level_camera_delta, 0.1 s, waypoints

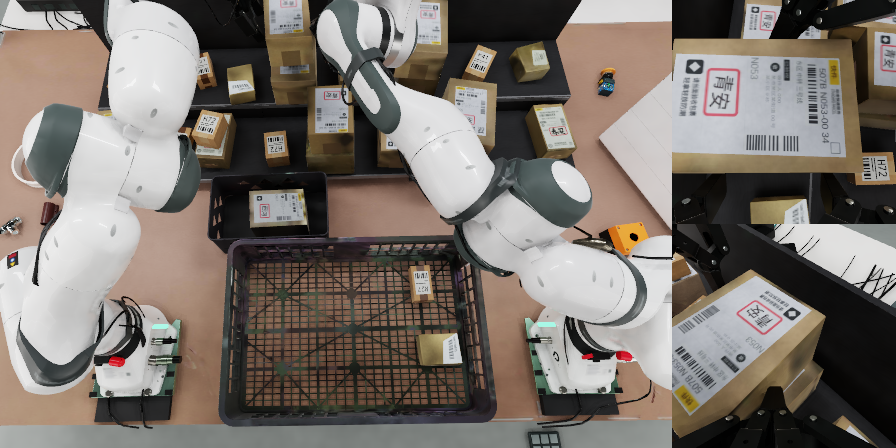R -52 726 768, -51 73 46, 67 0 74, 0. L -180 724 761, 35 93 3, 11 -1 -99, 79. Camera 1040, -1 94 34, 100 1 0

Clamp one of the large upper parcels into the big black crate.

R474473476497495504501 L534473487500501496501
